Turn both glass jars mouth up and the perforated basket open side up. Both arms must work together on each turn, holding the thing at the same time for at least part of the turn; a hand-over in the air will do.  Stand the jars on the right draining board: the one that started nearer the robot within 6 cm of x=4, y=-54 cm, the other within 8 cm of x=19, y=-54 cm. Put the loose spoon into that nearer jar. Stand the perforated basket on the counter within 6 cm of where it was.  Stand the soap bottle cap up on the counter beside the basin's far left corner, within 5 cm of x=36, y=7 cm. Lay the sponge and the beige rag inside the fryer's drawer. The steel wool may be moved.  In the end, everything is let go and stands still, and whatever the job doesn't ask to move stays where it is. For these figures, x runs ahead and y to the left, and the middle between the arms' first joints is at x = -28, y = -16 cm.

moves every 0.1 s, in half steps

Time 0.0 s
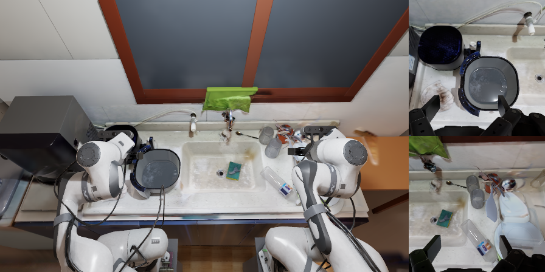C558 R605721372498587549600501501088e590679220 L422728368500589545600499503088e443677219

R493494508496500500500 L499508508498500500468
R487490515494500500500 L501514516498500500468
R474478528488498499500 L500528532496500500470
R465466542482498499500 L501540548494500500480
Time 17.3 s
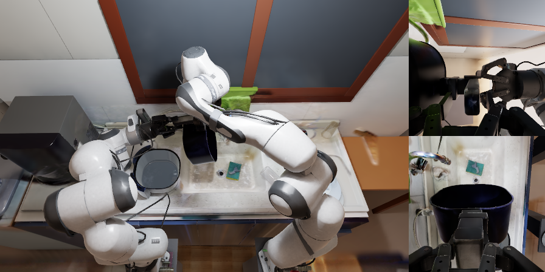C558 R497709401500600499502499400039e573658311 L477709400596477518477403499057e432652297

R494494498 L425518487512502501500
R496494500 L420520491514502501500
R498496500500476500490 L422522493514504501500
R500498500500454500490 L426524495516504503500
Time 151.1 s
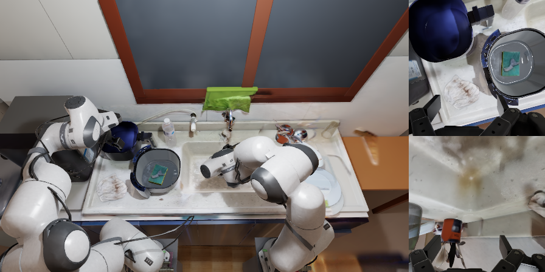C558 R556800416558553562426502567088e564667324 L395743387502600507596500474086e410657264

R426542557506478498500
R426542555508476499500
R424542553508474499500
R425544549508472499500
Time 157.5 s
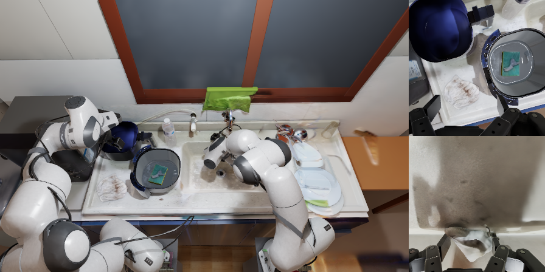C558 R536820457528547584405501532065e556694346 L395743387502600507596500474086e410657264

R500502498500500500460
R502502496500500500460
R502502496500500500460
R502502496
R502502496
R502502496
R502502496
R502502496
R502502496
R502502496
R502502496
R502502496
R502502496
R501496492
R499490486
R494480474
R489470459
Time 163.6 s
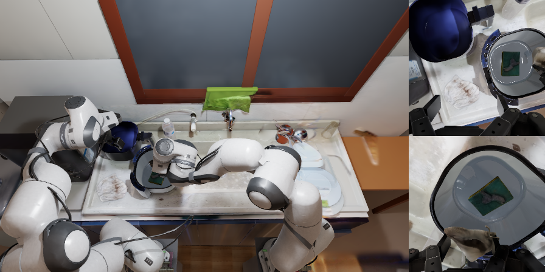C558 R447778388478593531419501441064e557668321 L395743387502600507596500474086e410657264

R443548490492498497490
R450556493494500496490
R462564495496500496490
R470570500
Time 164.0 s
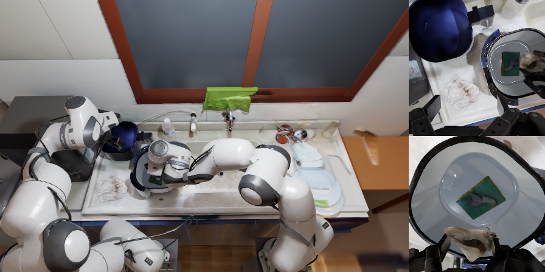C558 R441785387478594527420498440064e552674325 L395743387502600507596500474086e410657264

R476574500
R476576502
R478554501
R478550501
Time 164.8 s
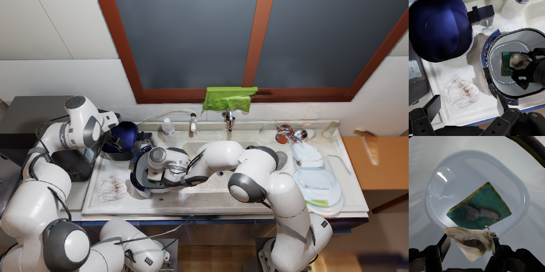C558 R438801387480594526421500439064e545683329 L395743387502600507596500474086e410657264

R488524499
R490522499
R490522497
R490522497
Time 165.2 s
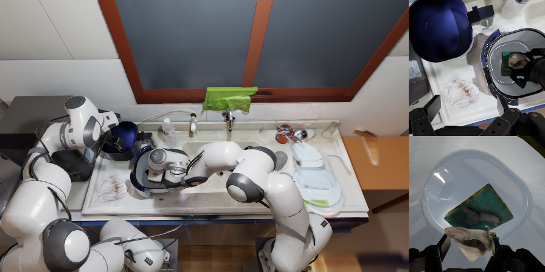C558 R438805387479594526421500439064e544685330 L395743387502600507596500474086e410657264

R490522497
R490518499
R490512499
R490506499
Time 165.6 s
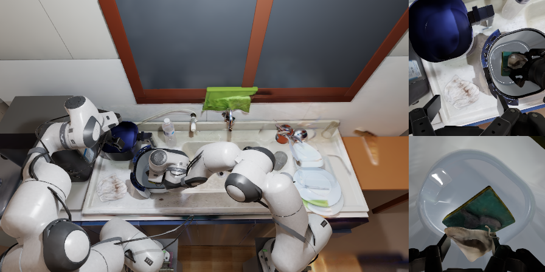C558 R438807387479594526421500439064e543686330 L395743387502600507596500474086e410657264

R490504499
R492502497
R492502497
R496502498
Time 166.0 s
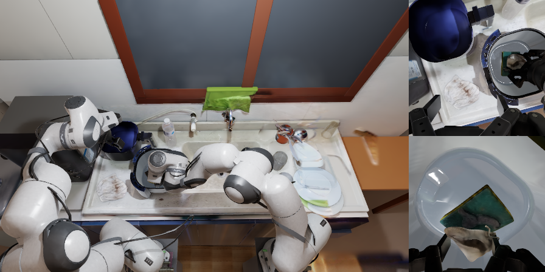C558 R437808387479594527420500440064e542686330 L395743387502600507596500474086e410657264

hold
hold
hold
hold
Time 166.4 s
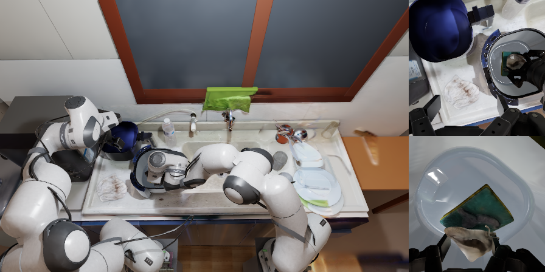C558 R437808387480594528420500441064e542687329 L395743387502600507596500474086e410657264

hold
hold
hold
R500500498498500500524
R500498498498500500524
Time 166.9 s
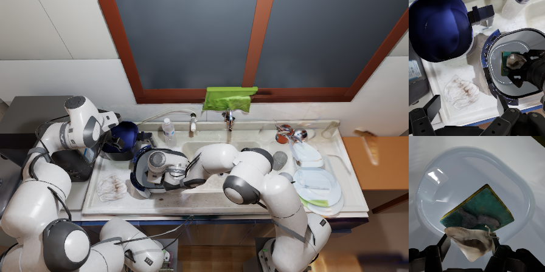C558 R437808387480594528420500441068e542687329 L395743387502600507596500474086e410657264

R500498498498500500524
R500498498498500500517
R503476492498500500507
R507452488
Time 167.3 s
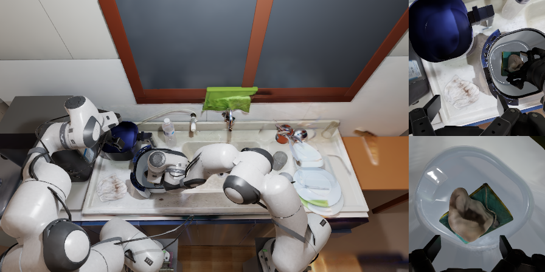C558 R436807387479594528420499441088e542686329 L395743387502600507596500474086e410657264

R519408481
R536368476
R564346470498500494500
R570380469499498492500
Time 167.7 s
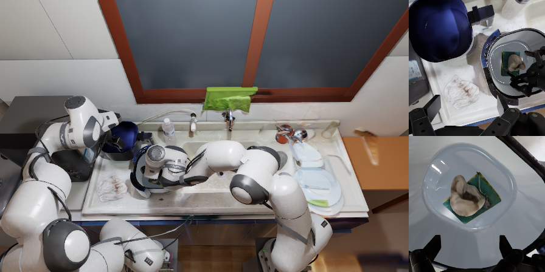C558 R435791387476593528419497441088e547679327 L395743387502600507596500474086e410657264

R589384464499498490500
R599388460499498490500
R609376459499498490500
R615362459499498490500
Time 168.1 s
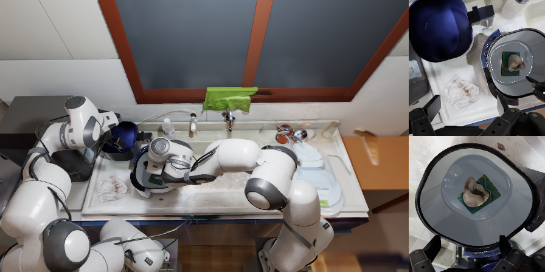C558 R442776385476593528419497441088e556669321 L395743387502600507596500474086e410657264

R599398464499498490500
R599398462499498490500
R578440465499498490500
R560468470499498492500
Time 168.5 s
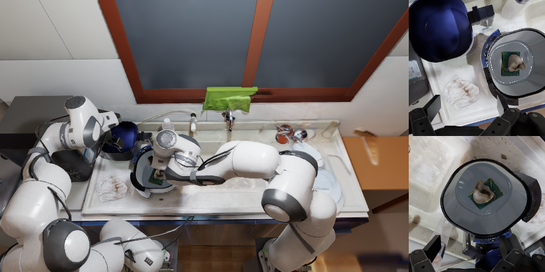C558 R451759383477593528419498441088e565660311 L395743387502600507596500474086e410657264

R546492475499498492500
R536504478496498494500
R529506482496498494500
R525502486496500496500
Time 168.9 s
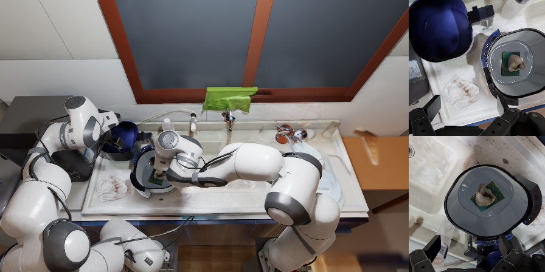C558 R455758381478593528420499441088e566658308 L395743387502600507596500474086e410657264

R523498487
R517494491
R511494493
R504496496
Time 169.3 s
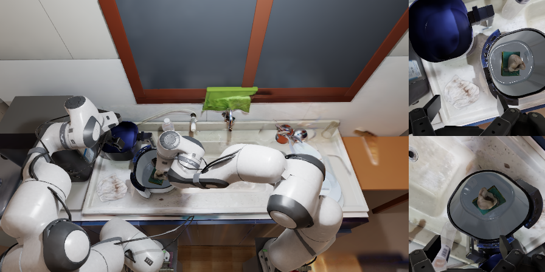C558 R457757380479594528419500441088e568657306 L395743387502600507596500474086e410657264

hold
R498502502
R496504504
R496504504
R496504504
R496504502
R494504502
R494504502
R494502502
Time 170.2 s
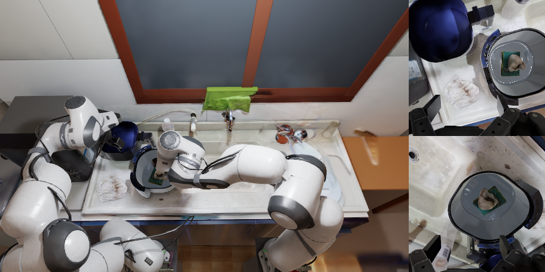C558 R458757379480594528419500441088e568657306 L395743387502600507596500474086e410657264

R494502502
R494500502
R494500504
R494498504
R494498504
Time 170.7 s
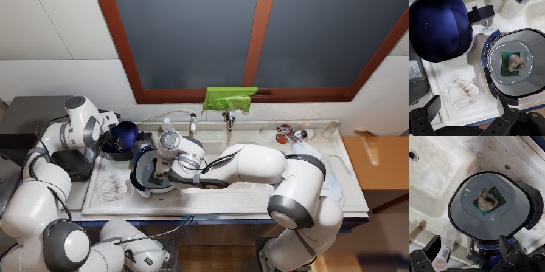C558 R457758379480594527419500441088e568657306 L395743387502600507596500474086e410657264

R496498502
R496498502
hold
hold
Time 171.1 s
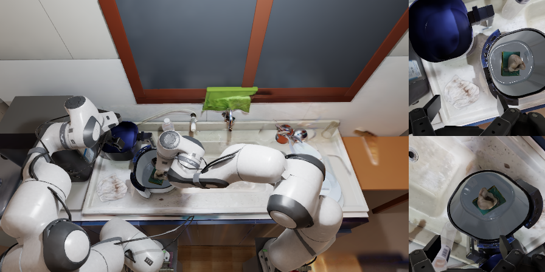C558 R457757380479594527419500441088e568657306 L395743387502600507596500474086e410657264

hold
hold
hold
hold
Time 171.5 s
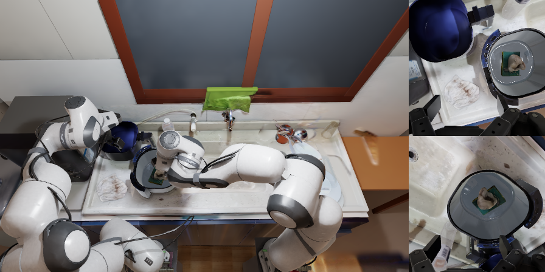C558 R457757380479594527419499441088e567657306 L395743387502600507596500474086e410657264

hold
hold
hold
hold
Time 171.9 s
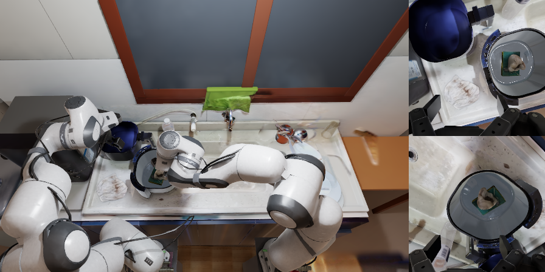C558 R457757380479594527419499441088e567657306 L395743387502600507596500474086e410657264

hold
hold
hold
hold
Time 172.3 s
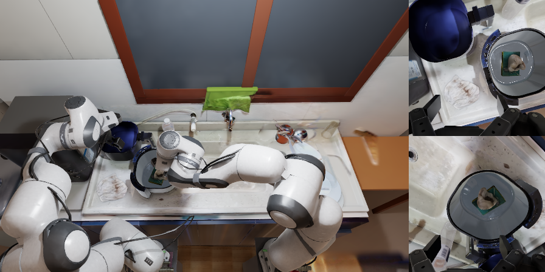C558 R457757380479594527419499441088e567657306 L395743387502600507596500474086e410657264

done
